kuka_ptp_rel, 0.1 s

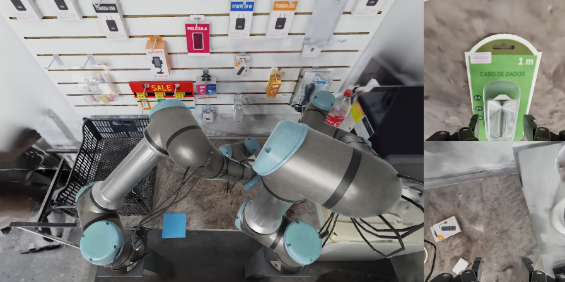R joints 58 -90 129 -134 -88 -202, 439 -410 291, 9 -1 -100, -18 -98 0, 52. L joints 29 -37 94 -119 -75 -154, 428 -53 25, 0 52 -86, -100 0 0, 58. Camera -128 -32 1162, 55 0 -83, 0 -100 0

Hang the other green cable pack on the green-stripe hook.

R: GRIP(51.8)
L: PTP_REL {A1 -0.01, A2 -0.04, A3 0.09, A4 -0.09, A5 0.05, A6 0.12}
L: GRIP(17.9)
